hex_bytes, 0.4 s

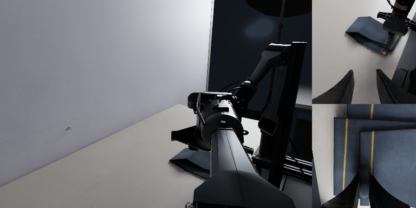R 279 481 783, 0 100 0, -82 0 57, 12. L 123 280 544, 8 64 76, 99 0 -11, 30. Camera 513, 0 30 95, 100 0 0

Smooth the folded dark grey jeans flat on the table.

83F79B71F8147F4819FFF800800800800800800B1A
